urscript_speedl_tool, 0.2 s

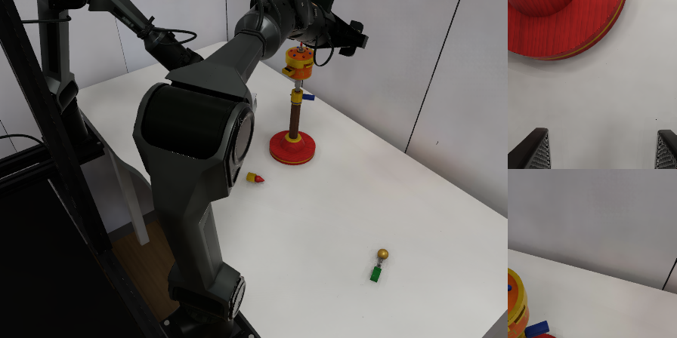R 143 331 698, 48 49 73, 83 1 -56, 83. L -22 627 772, 49 86 12, -18 24 -96, 48. Camera 702, 0 69 72, 100 0 0

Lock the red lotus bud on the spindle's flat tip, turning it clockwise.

speedl(in_tool([0.000, 0.000, 0.000, 0.00, 0.00, 0.00]), a=5) # right
rq_move(40) # right
speedl(in_tool([0.041, 0.020, 0.027, 0.00, -0.51, 0.04]), a=5) # left
rq_move(135) # left
